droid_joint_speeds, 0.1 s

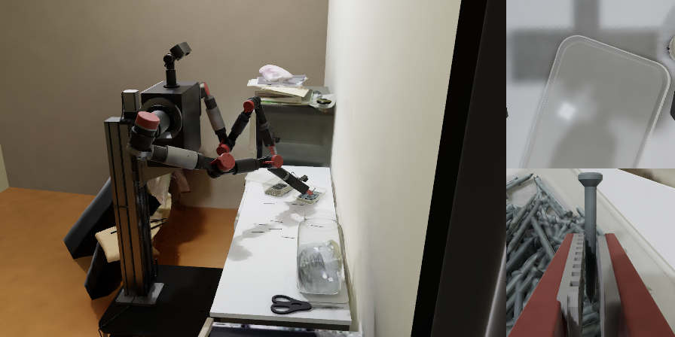R joints 157 -120 -141 -19 19 35 24, 580 137 49, 68 40 -62, 49 -87 -2, 5. L joints -107 -83 106 -133 -7 129 -22, 401 412 139, 33 1 -94, 2 -100 0, 70. Camera 517 -1775 859, -10 93 -34, 99 10 0

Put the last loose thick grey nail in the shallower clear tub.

[0.00, 0.00, 0.00, 0.00, 0.00, 0.00, 0.00, 0.72, 0.00, 0.00, 0.00, 0.00, 0.00, 0.00, 0.00, 0.00]
